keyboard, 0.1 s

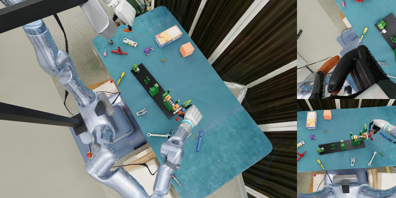R 192 821 132, -50 64 59, 79 6 60, 13, tips -34 96 109, -57 109 137, -43 77 79, -57 76 66, -73 78 56. L -144 649 529, -45 86 -25, 89 43 -15, 29, tips 13 93 120, 35 125 142, 30 83 80, 44 81 69, 59 84 56. Camera 1051, 0 97 24, 100 0 0

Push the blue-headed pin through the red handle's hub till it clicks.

R> f3 x13 L> z3
